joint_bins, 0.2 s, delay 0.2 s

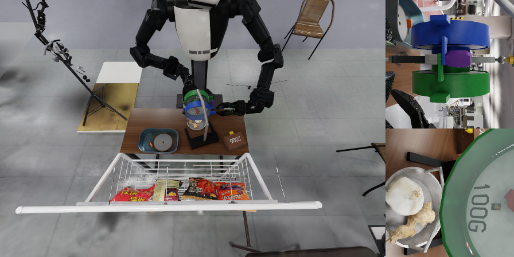R joints 2 -39 47 -133 -46 33 -49, 364 -41 96, 79 26 -56, 32 -95 1, 73. L joints -31 42 -51 -70 51 -22 -69, 437 94 181, 3 -100 -5, -100 -3 0, 29. Camera 955 -73 953, -46 1 -89, 3 100 0

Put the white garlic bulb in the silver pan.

143 117 126 111 132 125 122 204 128 129 129 128 129 128 126 84
